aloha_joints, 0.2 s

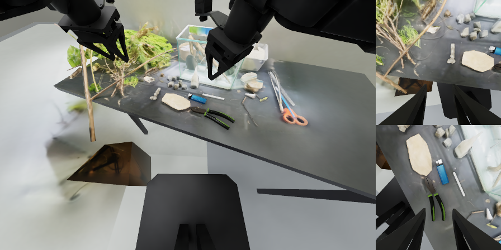R joints -93 29 79 -121 -89 -47 88, 485 -50 158, 18 18 -97, 71 -70 0, 40. L joints 100 -50 -86 118 90 56 -88, 534 220 173, 25 -5 -97, -20 -98 -1, 39. Torso joints 180. Base. Camera 221 24 326, 51 1 -86, 1 -100 0
[1.751, -0.878, -1.508, 2.052, 1.571, 0.978, -1.541, 0.39, -1.629, 0.510, 1.385, -2.117, -1.554, -0.820, 1.540, 0.40, 0.180, 0.000, 0.000, 0.000]

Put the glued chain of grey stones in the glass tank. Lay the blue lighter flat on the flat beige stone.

[1.745, -0.878, -1.508, 2.052, 1.571, 0.987, -1.525, 0.40, -1.629, 0.510, 1.387, -2.111, -1.554, -0.780, 1.528, 0.40, 0.180, 0.000, 0.000, 0.000]
